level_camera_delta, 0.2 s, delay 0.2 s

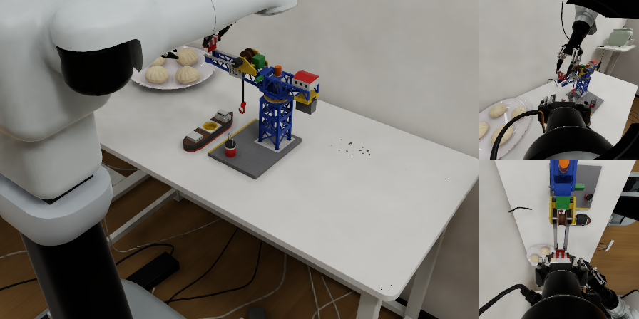R -76 661 1392, -39 87 30, -61 0 -79, 60. L -181 691 1371, 85 50 18, 20 0 -98, 42. Camera 919, 0 61 79, 100 0 0

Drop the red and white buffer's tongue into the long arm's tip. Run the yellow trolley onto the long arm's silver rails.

R499509500500500500459 L500500500500500500501
